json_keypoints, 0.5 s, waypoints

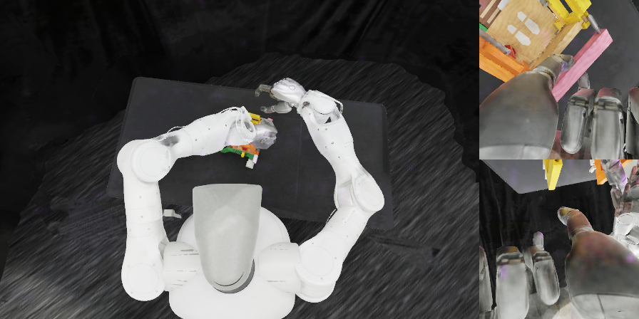R 573 -91 302, 9 67 -73, -82 -36 -44, 40, tips -48 -71 200, -46 -120 200, -24 -78 98, -3 -82 92, 18 -87 80. L 482 -113 223, 62 -21 -76, -29 -96 2, 17, tips -42 80 194, -43 106 195, -25 75 101, -5 78 96, 15 80 86. Camera 42 -27 1288, 30 1 -96, 2 -100 -1
{"right": {"points": [561.6, -172.2, 390.0, 597.3, -80.3, 315.3, 548.1, -102.1, 289.0], "thumb": [-48.2, -71.4, 199.9], "index": [-45.6, -120.0, 200.4], "middle": [-23.6, -78.0, 98.2], "ring": [-2.6, -81.6, 91.9], "little": [17.5, -86.7, 80.2]}, "left": {"points": [407.4, -88.3, 313.3, 476.6, -130.7, 222.9, 487.4, -95.4, 222.2], "thumb": [-42.1, 80.1, 194.3], "index": [-42.8, 105.6, 195.0], "middle": [-25.4, 74.9, 100.6], "ring": [-5.2, 77.6, 96.0], "little": [15.2, 80.4, 85.8]}}

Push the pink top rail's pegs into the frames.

{"right": {"points": [561.7, -172.4, 390.0, 598.3, -80.0, 315.8, 547.0, -102.9, 288.4], "thumb": [-48.0, -71.9, 199.8], "index": [-45.3, -119.2, 200.2], "ring": [-2.7, -81.7, 91.8]}, "left": {"points": [408.4, -83.6, 313.4, 479.8, -118.0, 222.8, 485.7, -98.8, 222.4], "thumb": [-42.1, 79.9, 194.3], "little": [15.2, 80.5, 85.7]}}
